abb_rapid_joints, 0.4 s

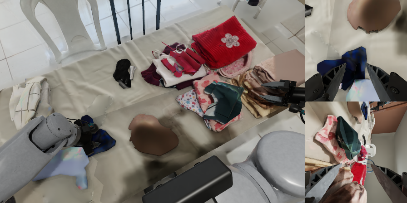R joints -18 27 -33 -75 -67 -48 -68, 180 -523 182, 72 54 -42, 35 25 91, 74. L joints -4 -27 30 -111 -34 35 -44, 335 184 93, 1 -25 -97, -100 -4 0, 50. Camera 103 31 824, 35 -18 -92, -45 -89 0
T_ROB_R: MoveAbsJ [-18.4,27.5,-32.6,-74.9,-66.5,-47.8,-68.3], vmax, fine, tool0;
T_ROB_R: g_MoveTo 74.1;
T_ROB_L: MoveAbsJ [-4.0,-26.7,29.7,-111.4,-34.1,34.9,-43.9], vmax, fine, tool0;
T_ROB_L: g_MoveTo 50.1;

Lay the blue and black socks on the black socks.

T_ROB_L: MoveAbsJ [-4.8,-25.8,31.5,-112.3,-31.2,33.1,-45.8], vmax, fine, tool0;
T_ROB_L: g_MoveTo 49.8;
